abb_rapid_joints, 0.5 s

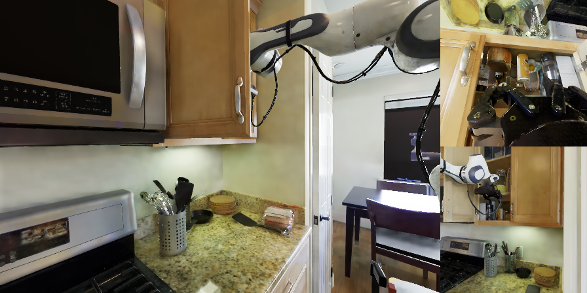R joints 16 2 -16 -90 12 139 -14, 734 23 658, 74 11 -67, -15 99 0, 73. Camera 165 602 491, 67 -74 -3, -74 -67 -2
MoveAbsJ [15.8,2.2,-16.4,-89.8,12.3,138.9,-14.0], vmax, fine, tool0;
g_MoveTo 72.8;

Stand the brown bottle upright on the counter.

MoveAbsJ [16.6,3.5,-17.1,-88.8,13.6,138.8,-15.6], vmax, fine, tool0;
g_MoveTo 72.3;
